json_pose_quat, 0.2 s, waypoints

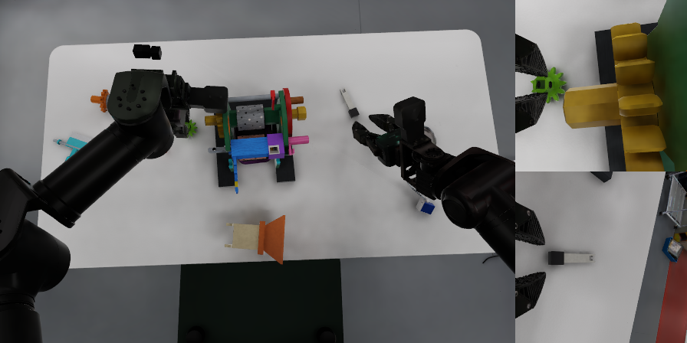R 543 -272 43, 65 24 -72, 35 -94 0, 34. L 549 177 31, 1 0 -100, -100 6 -1, 20. Camera 284 -8 867, 17 1 -99, -3 -100 -1
{"right": {"position": [0.543, -0.272, 0.043], "rotation": [0.066, -0.914, -0.165, -0.366], "gripper": 0.034}, "left": {"position": [0.549, 0.177, 0.031], "rotation": [0.003, -0.685, 0.729, -0.003], "gripper": 0.020}}

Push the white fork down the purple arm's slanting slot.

{"right": {"position": [0.549, -0.270, 0.039], "rotation": [0.067, -0.913, -0.165, -0.367], "gripper": 0.035}, "left": {"gripper": 0.006}}
